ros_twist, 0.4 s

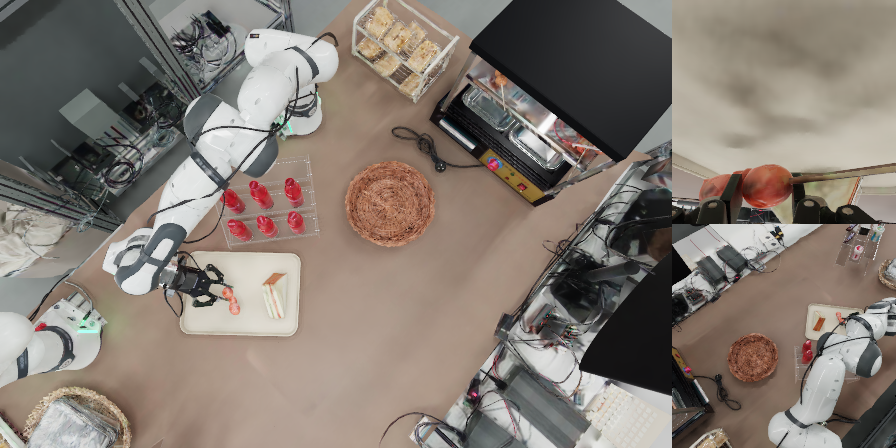R 250 -617 52, 74 29 -61, -42 90 -7, 34. Camera 525 -410 1214, -14 16 -98, 75 67 0

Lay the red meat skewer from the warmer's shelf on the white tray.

twist: {linear: {x: -0.001, y: 0.000, z: -0.032}, angular: {x: 0.00, y: 0.01, z: 0.00}}
gripper: {position: 0.000}
